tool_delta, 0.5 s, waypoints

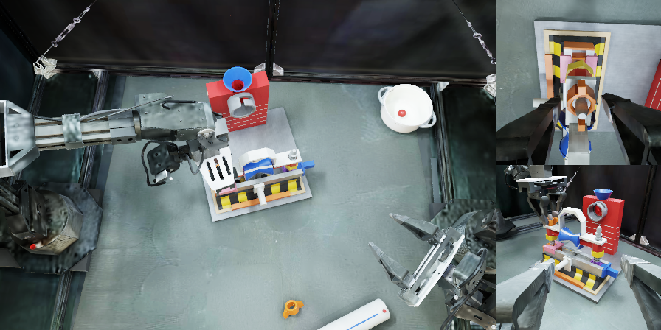R 241 723 148, -77 -4 64, 64 -4 77, 59. L -56 793 291, 2 100 0, -33 1 94, 36. Camera 943, 0 93 36, 100 0 0

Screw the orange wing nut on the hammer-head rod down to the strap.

R500500500500500500501 L501500460500500456501
